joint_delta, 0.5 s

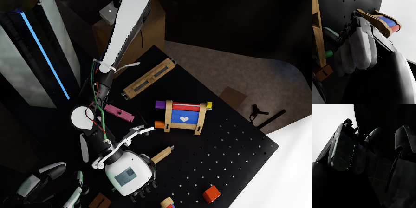R joints -49 -47 87 -24 71 41, 427 -213 269, -32 93 18, -94 -30 -15, 22, tips 38 95 69, 39 49 74, 23 75 5, 40 72 -8, 55 70 -19. L joints 20 -120 93 79 62 -8, 477 -97 27, -4 2 -100, 98 -21 -5, 16, tips 18 -94 80, 18 -51 80, 14 -73 18, 31 -73 7, 48 -74 -3. Camera 647 -201 913, -28 30 -91, 73 68 0

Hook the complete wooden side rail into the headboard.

R500500500500500500507t500499500i500501500m500500500 L467568376477558515533t498489502i500510503m500500500r500500500
